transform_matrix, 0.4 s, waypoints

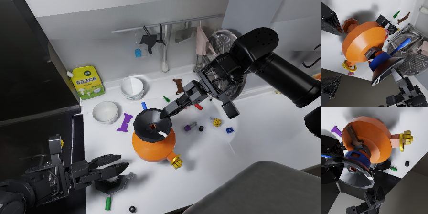R 450 -14 237, -5 77 -64, -34 59 74, 13. L 360 148 164, 17 -94 -29, -63 -33 71, 80. Camera 143 81 766, 54 -15 -83, -26 -97 0
right matrix: -0.939 -0.340 -0.052 0.450 -0.254 0.585 0.770 -0.014 -0.232 0.736 -0.636 0.237; gripper: 0.013
left matrix: 0.762 -0.626 0.167 0.360 -0.067 -0.332 -0.941 0.148 0.644 0.706 -0.294 0.164; gripper: 0.080

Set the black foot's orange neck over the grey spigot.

right matrix: -0.939 -0.340 -0.050 0.452 -0.253 0.586 0.770 -0.014 -0.233 0.736 -0.636 0.229; gripper: 0.000
left matrix: 0.760 -0.627 0.168 0.360 -0.067 -0.333 -0.941 0.148 0.646 0.704 -0.295 0.164; gripper: 0.079
